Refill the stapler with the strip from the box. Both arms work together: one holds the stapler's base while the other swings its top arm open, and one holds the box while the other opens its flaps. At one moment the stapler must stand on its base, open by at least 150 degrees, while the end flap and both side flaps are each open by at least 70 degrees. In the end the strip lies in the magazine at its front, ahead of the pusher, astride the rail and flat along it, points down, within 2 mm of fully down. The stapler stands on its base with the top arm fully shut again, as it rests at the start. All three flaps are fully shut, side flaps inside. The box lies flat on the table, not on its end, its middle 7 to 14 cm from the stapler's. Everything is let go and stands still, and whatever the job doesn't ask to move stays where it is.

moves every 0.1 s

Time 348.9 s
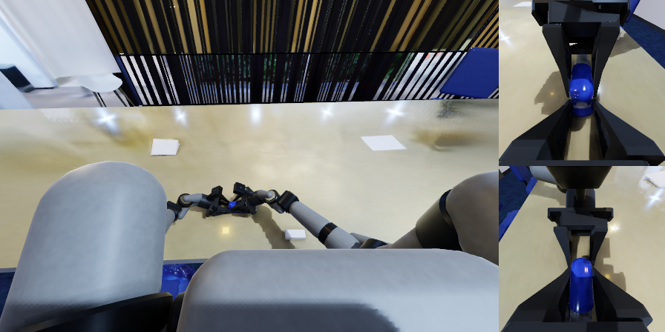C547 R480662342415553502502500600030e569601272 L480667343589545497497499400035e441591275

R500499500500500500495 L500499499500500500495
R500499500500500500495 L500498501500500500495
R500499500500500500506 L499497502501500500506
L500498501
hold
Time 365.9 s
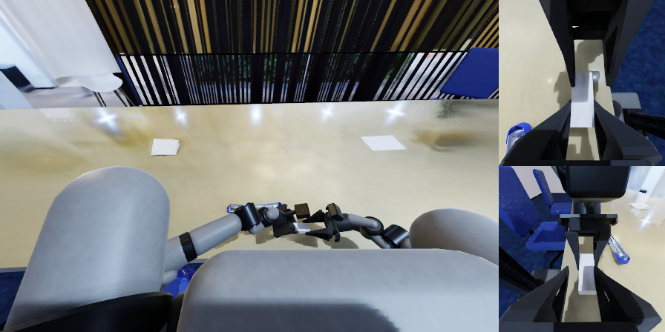C547 R547645311405532500500498600040e614580241 L543653314571571500500501400031e440593266

R502501498 L500499498
hold
R502499500
R502499500
hold
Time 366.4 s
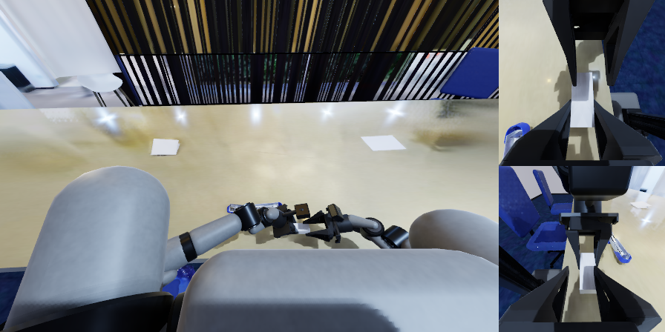C547 R547645310405532500500499600040e614580241 L543653314571571500500500400031e440593266

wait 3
R502503500
R504507500500500499500
R506508500
R504505500
R504503499
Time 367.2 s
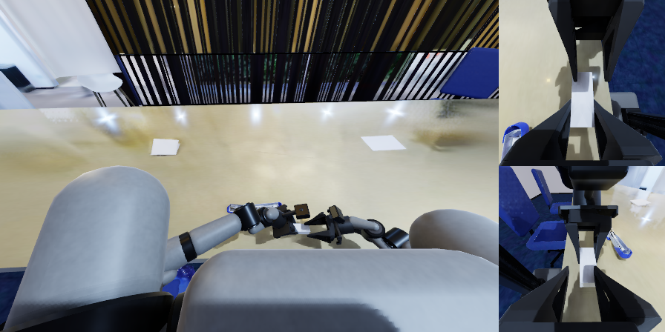C547 R549647310405532501501500600040e613581240 L543653314571571499499499400031e440593266

R506502500
R509501500
R509501499
R509501498
R509500498
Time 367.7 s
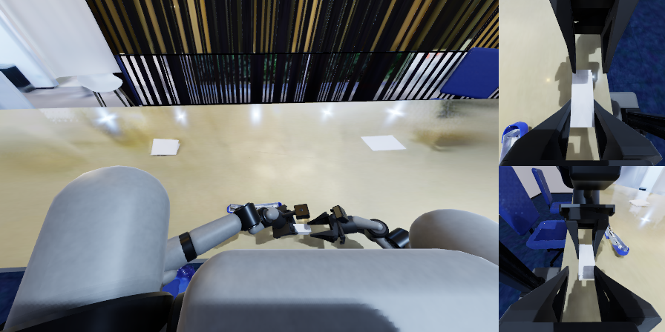C547 R552647310405532501501499600040e613580240 L543654314570571499500499400031e440593266

R506500498
R503501498
R502501498
R501501498
hold
hold
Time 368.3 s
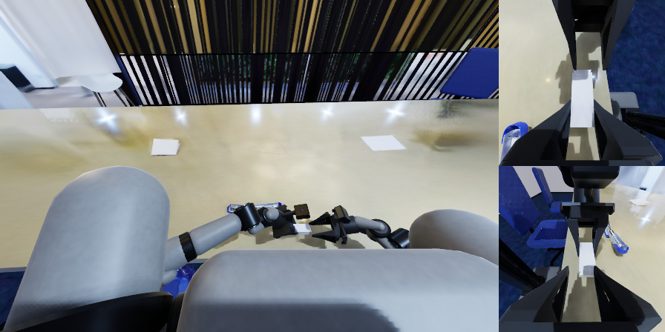C547 R553647310405532501501499600040e614580240 L543653314570571499500499400031e440593266

R499496497
R498492495499500501500
R492493497
R488497500
R489503501
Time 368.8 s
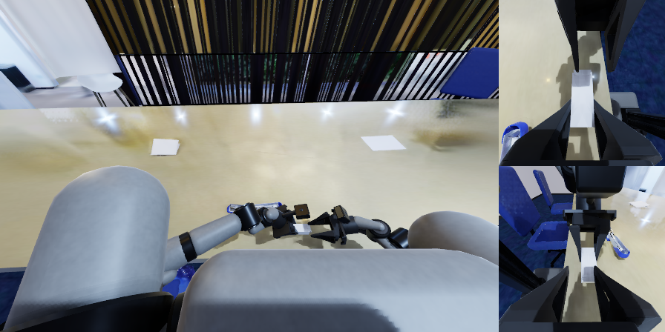C547 R551645309405532501500499600040e615578240 L543653314570571499500499400031e440593266

R494508501
R497507500
R502506501
R505503501
R507503501
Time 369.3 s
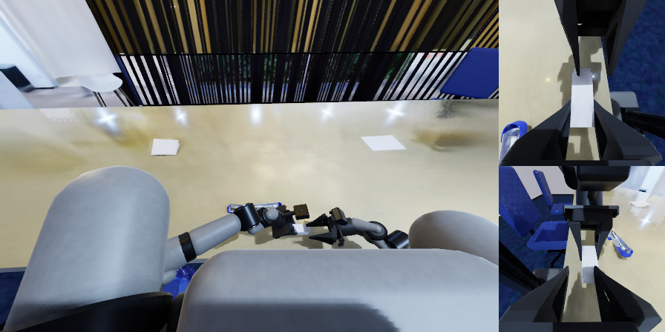C547 R550648309405531501501499600040e613581240 L542654313570571499500499400031e439593266

R508502500
R509503500
R510504500500500498500
R511507500500500496500
R510510500499500496500
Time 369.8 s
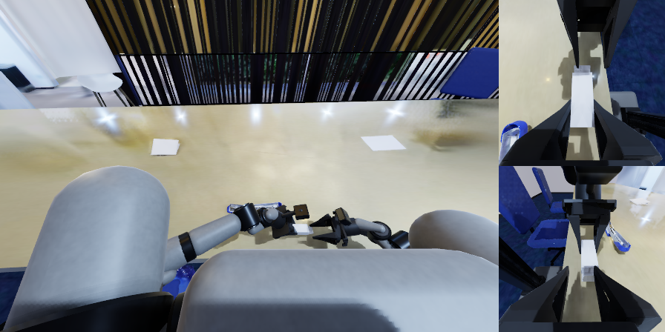C547 R555650309406533501501499600040e613581240 L543654313570571499500499400031e439593266

R509512500
R506513500
R500509502
R498506503
R499501503
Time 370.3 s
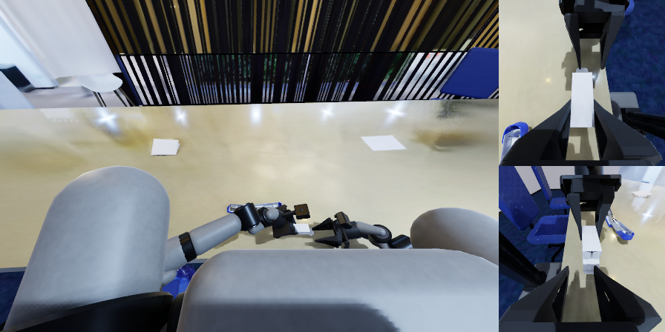C547 R558655309406535501501500600040e611584240 L543653313570571499499499400031e439593266

R500498503
R497496502
R493497501
R491497500
R492497499
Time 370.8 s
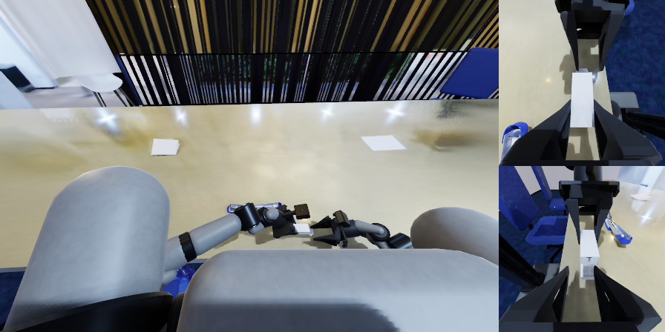C547 R556653310406534501501498600040e611584240 L543653313570571499499499400031e439593266

R496500499
R499502498
R499502498
R499501499
hold
hold
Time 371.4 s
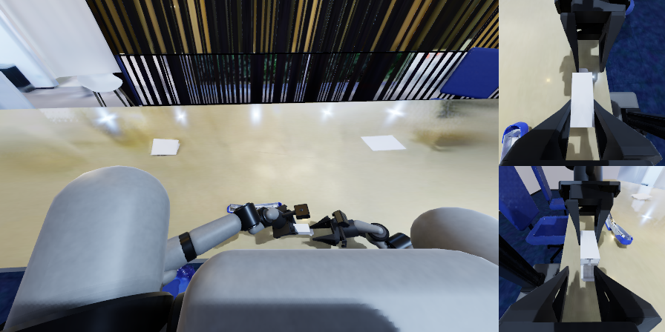C547 R555654309406534501501499600040e611584240 L543653313570571499499499400031e439593266

hold
hold
R495500498499499500500
R491500497497499500500
R492499496
R496498495
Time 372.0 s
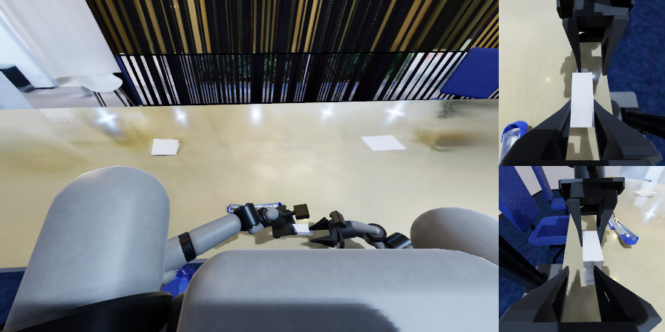C547 R553654308406535500501502600040e611583240 L542654313570571499500499400031e439593266

R496497493
R496498491
R495499492
R494499495
R496498495
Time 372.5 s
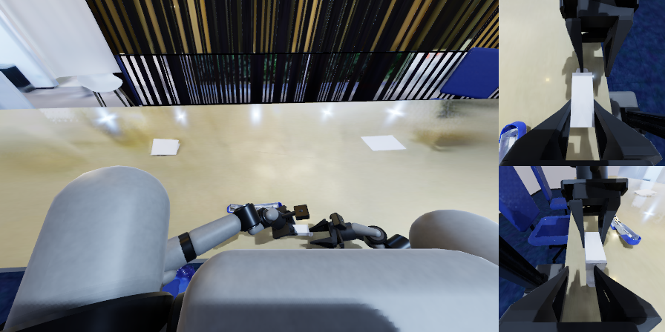C547 R553655307407536501501502600040e612582239 L543654313570571498499499400031e439593266

R498498494
R501498494
R503498495
R505498495
R505498495
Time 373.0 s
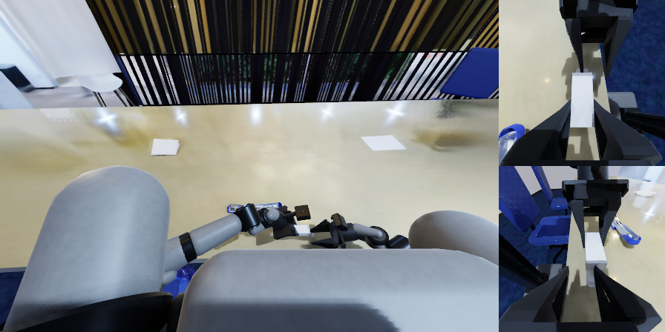C547 R554654306406535500501502600040e612582239 L543654312571571498498498400031e440593266

R506499495
R507500495 L497501501
R508500496 L497501502
R509501496 L498500502
R506500503 L498500502
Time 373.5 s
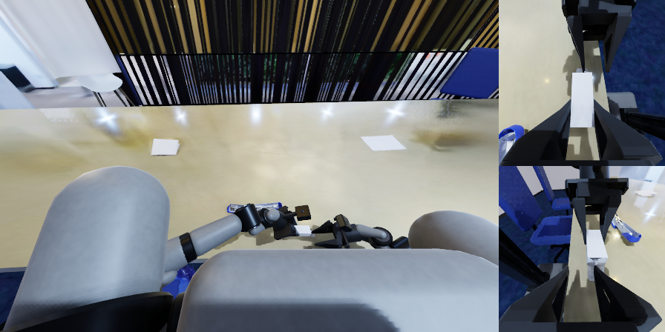C547 R556655305406535499500503600040e612582239 L544653312571571498499498400031e440593266

R503499510 L498500502
R501497514
R499496513
R499499508
R497500502
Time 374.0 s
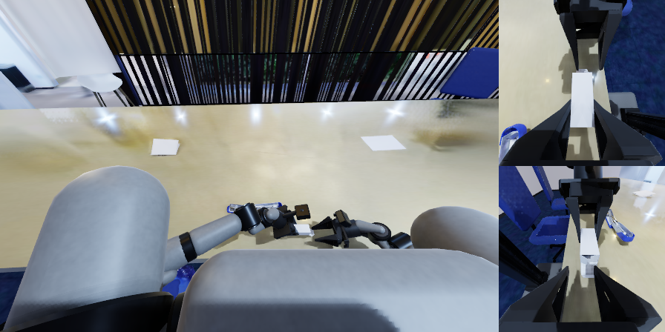C547 R557654309406535499500502600040e611583241 L543653313571571498499499400031e440593266

R495500499
R493499497
R493498499
R496499498
hold
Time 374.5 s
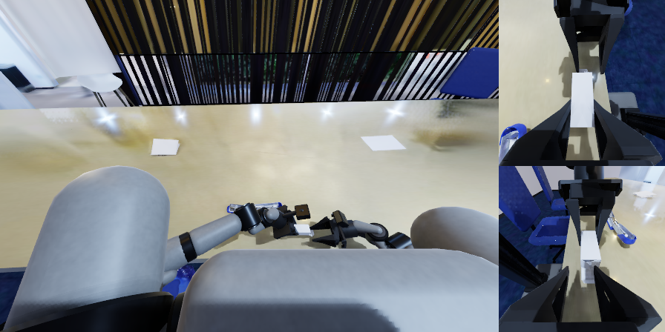C547 R555654309406535499500502600040e611583241 L543653313571571498499499400031e440593266

hold
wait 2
R498498497
R497497493500501500500
R499498491
R501499490
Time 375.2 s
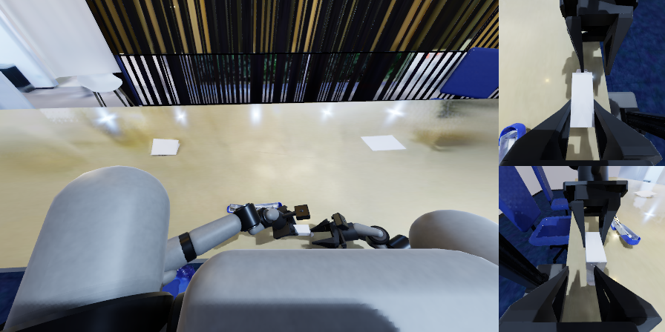C547 R554654306406535500501502600040e612582240 L543654313570571498499498400031e439593266

R503498492
R504499491
R503498492
R502497493
R509496501
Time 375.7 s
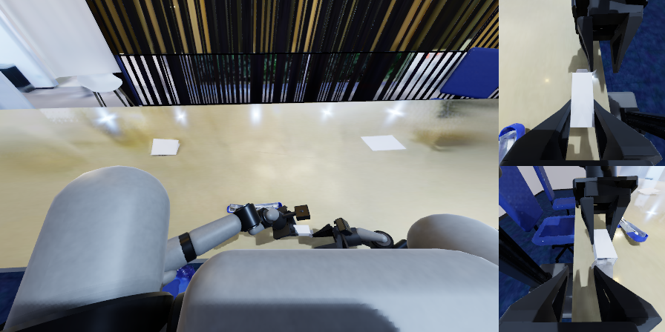C547 R555654302406535499500504600040e614580239 L543654312570571498499498400031e439593266

R517497508
R514497520
R504495530
R498493527503501502500
R499496521
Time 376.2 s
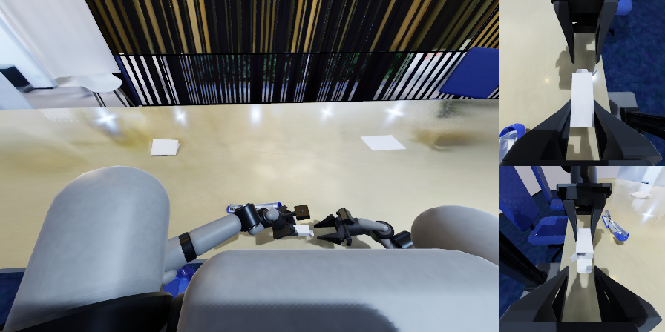C547 R559653311406534501501501600040e611583242 L543654313570571498499498400031e439593266

R499499516
R498499514
R498497513
R499498510
R496500504
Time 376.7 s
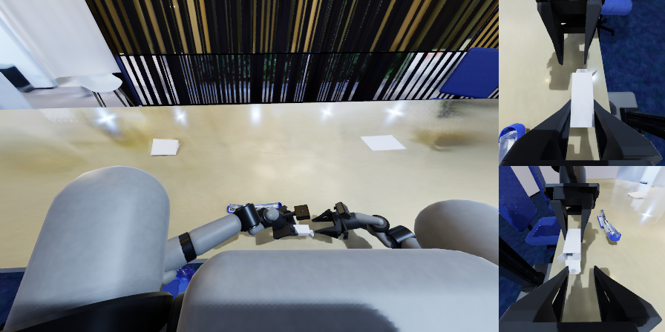C547 R559653316406534501501501600040e609585245 L543654313570571498499498400031e439593266

R493500501
R492499501
R491498502
R493498502
R495498502
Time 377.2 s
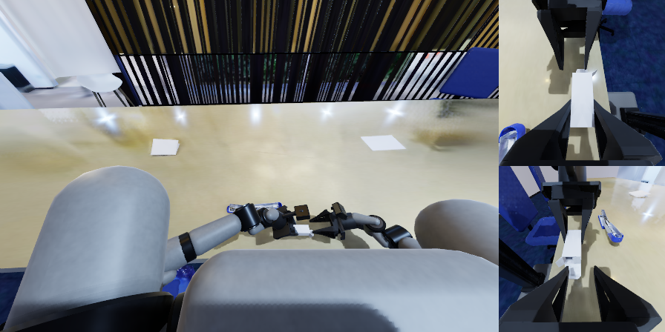C547 R557654316406535500501502600040e609586245 L543654313570571498499498400031e439593266

R498498502
R498498502
R498498501
R498498501
R498498501
R499498501
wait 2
R495499500
R490499500
R489499500501500500500
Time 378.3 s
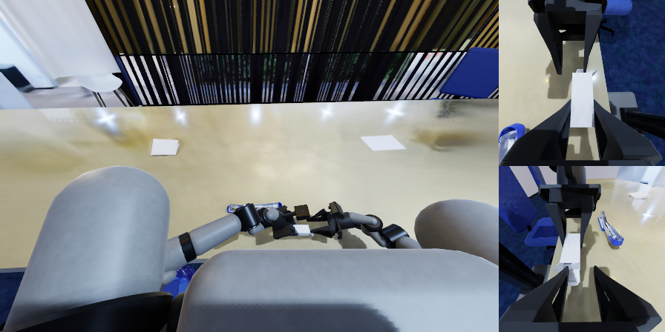C547 R553653316406534501501501600040e609586245 L543654313570571498499498400031e439593266

R490499501
R495500504
R497500507
R499499507
R502498508 L501499498
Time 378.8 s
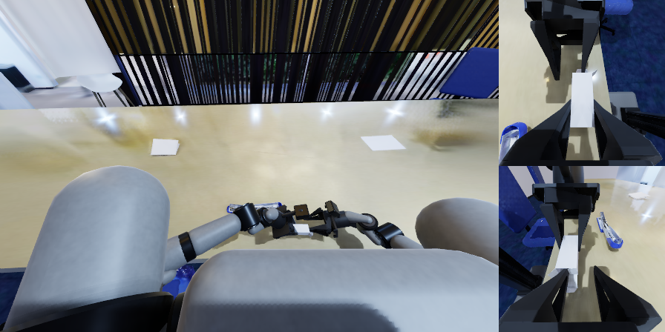C547 R551654318406534501501501600040e607587245 L543654313570571499499499400031e439593266

R506498507 L501499498
R509498507
R510499506
R511499506
R509497508
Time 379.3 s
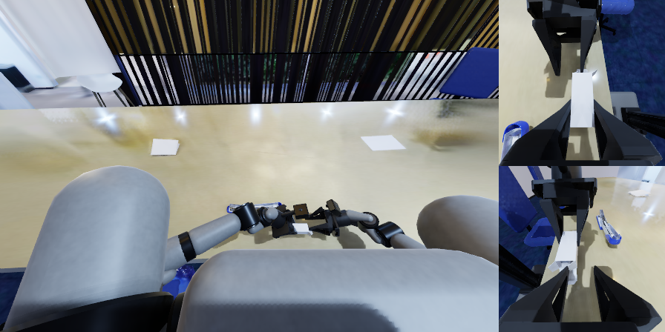C547 R554655319406535500501503600040e607588247 L542654314570571499500499400031e439593266

R505495510
R504496511
R504496510
R511497500
R516497492
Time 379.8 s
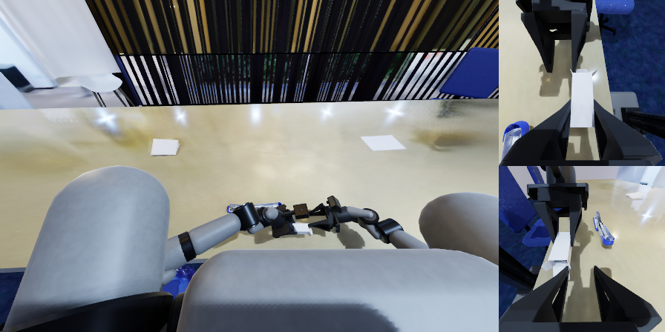C547 R554654322406534500501501600040e606589249 L542654314570571499500499400031e439593266

R514500485501501501500 L501498499500500501490
R507503479 L501498499500500503490
R502503481 L501497500500500504490
R503500487500500501500 L499496503501500503490
R504499492 L499497504
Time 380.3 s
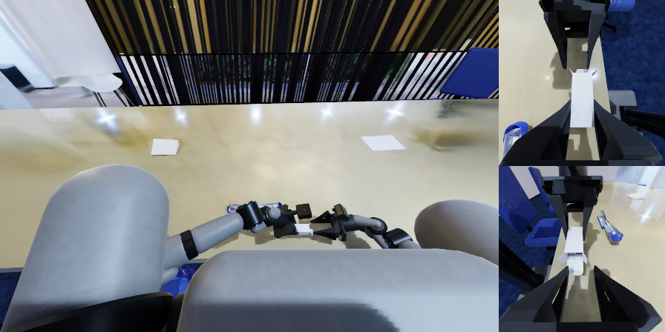C547 R558655315405532501502502600040e608587244 L543653313568573499500499400031e440592267

R501499494501499501500 L499498502501500504490
R499500495501499502500 L499498501501500507490
R498501495501500503500 L501494502501501507490
R498501495 L500494504501500506490
R499500496 L500494504501500507490
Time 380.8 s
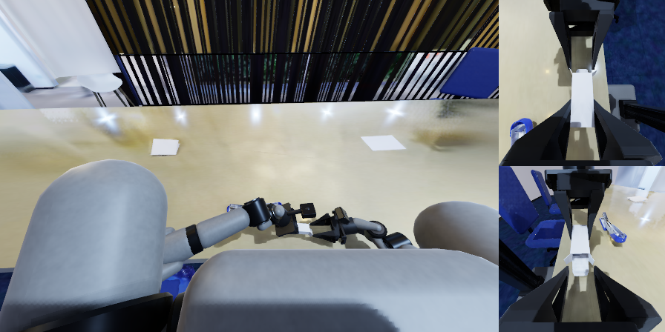C547 R557655313405530501502501600040e607588243 L543652313560580499500499400031e442591271

R501499498 L500494501501500509490
R502499500 L501494502501501505490
R502499500 L501496503
R501498500 L499500503
R501498500 L498501502
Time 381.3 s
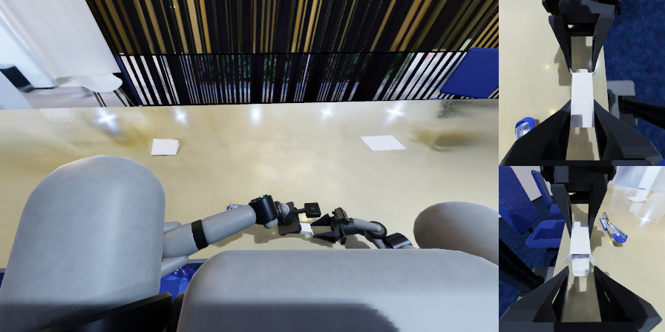C547 R557655313405530501502501600040e607588243 L544650313555583499499499400031e444591274

L498500502
L498500502
L498500501
L498500501
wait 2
R503498500499499499468 L500498500501500503490
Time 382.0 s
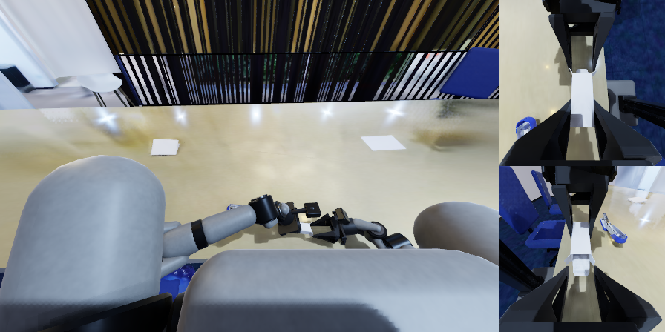C547 R556655313404529501502500600033e607588243 L543650313554584499499500400031e444590274

R504497501499498499468 L500497500503500506490
R503498502499499499483 L503494500505501509490
R502499503 L504492501506502510490
R502499502 L505491503506502511490
R502499502 L503492504506502512490
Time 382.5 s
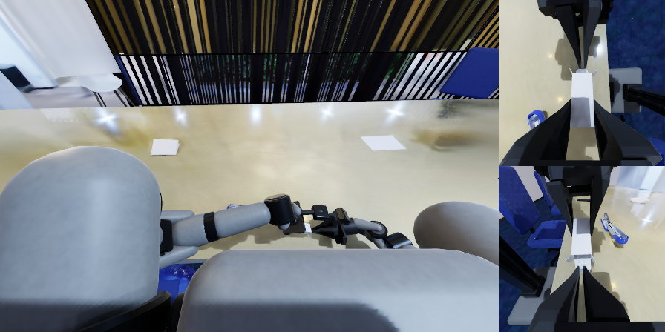C547 R557654312404529500500501600006e607588243 L543648313539592505496507400031e450587281

R502499502 L504492502504501511490
R502499502 L505492502502500510490
R501499502 L504495502501500505490
L503496501
hold
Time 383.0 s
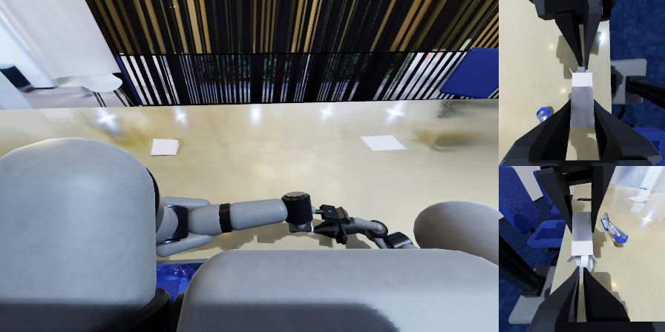C547 R557655312405530500500501600006e608587243 L545646314529595507495509401031e456585286

hold
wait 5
L499501500499500497490
L498503500498500493490
L497504500497499490490
L497507497497498488490
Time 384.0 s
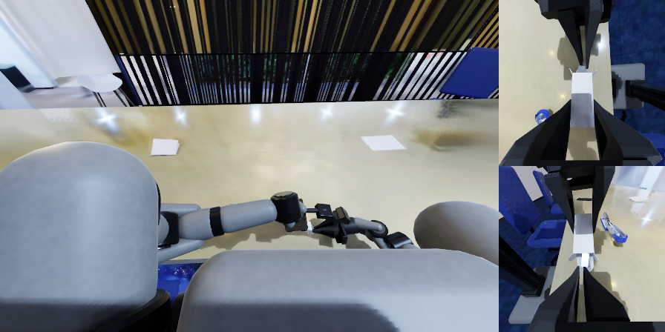C547 R557655313405530500501501600006e608587243 L544647315538592506495508400031e451586283

L498507495496498487490
L497508496496498488490
L498507498497499488490
L499506497497499487490
L499507497496498486490
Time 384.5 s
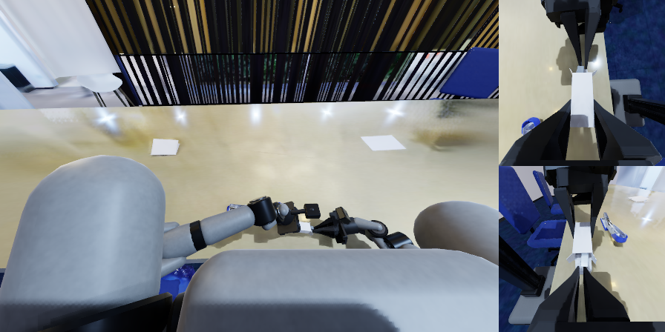C547 R557655313405530500501501600006e608587243 L543650314558581501497504400031e443590273

L499507497496498486490
R503499500500500498500 L499507497496499488490
R506499500500500496500 L499508497496499490490
R507498498500499493500 L499505498497499494490
R508498499500499490500 L500501498
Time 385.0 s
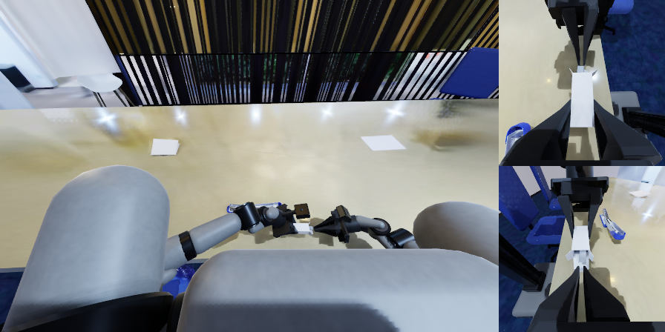C547 R559654313406535500501501600006e610585244 L543653314570571499498500400031e439593266

R509498498500499490500 L502499498
R506500497500499493500 L502499499
R505501496499499490500 L502498499
R506500497499500486500 L501498499
R506498497500499490500
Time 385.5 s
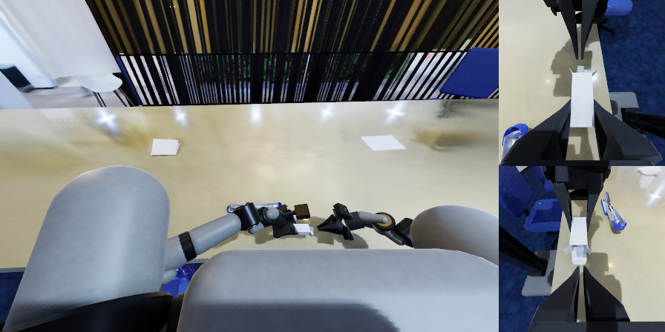C547 R563653314415553500501501600006e616575244 L543653313571571498498499400031e439593266

R504499497500499496500
R500502496
R499502496
R499501497
R499501497
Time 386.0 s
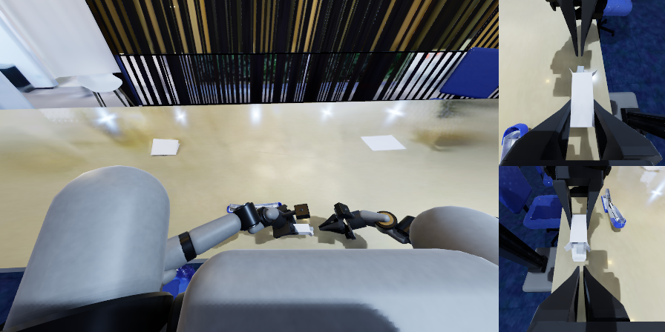C547 R564653314416555500501501600006e617573244 L543653313571570498498499400031e439593266

R499500498
hold
hold
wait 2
R496499500501501503514
R493498500502502505514
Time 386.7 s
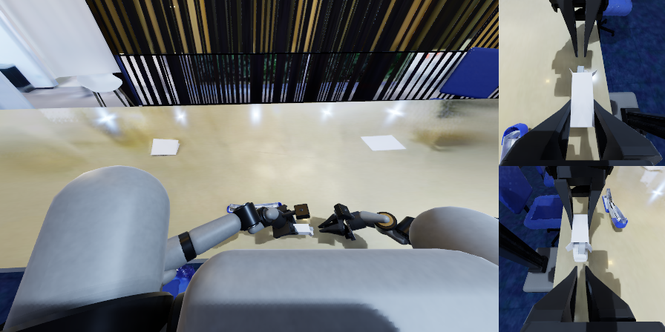C547 R563653313416554500501501600015e617573244 L543653313571570498498499400031e439593266

R491497500502503507507
R491497500502503507500
R492497501502503507500
R491497502502503508500
R494498501502503506500
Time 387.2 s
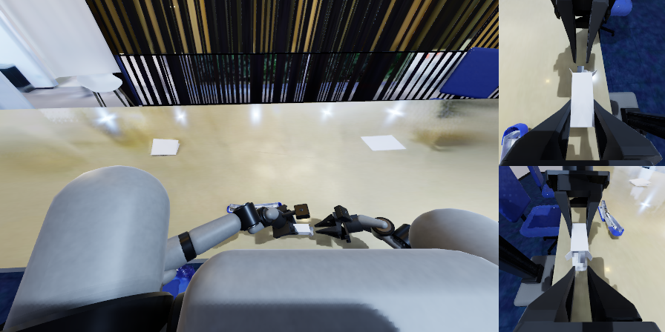C547 R559653313411545505505498600019e615577242 L543653313571570498498499400031e439593266

R496498500501501503500
R499498500
R499497502
R499497502
R499497502
R499497502
R500498501
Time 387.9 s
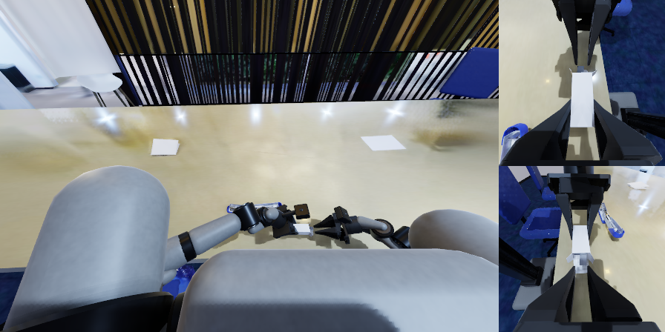C547 R559653312410544506505498600019e615578241 L543653313571570498498499400031e439593266

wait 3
R498498501
R496497502500501501500
R494498502
R492498502
R490498500
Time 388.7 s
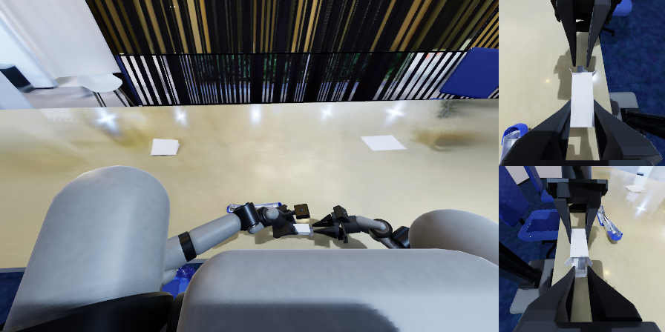C547 R557652313410542507507498600019e615578241 L543653313571570498498499400031e439593266

R491498500
R495499500
R498501499
hold
hold
R499501499499499499495
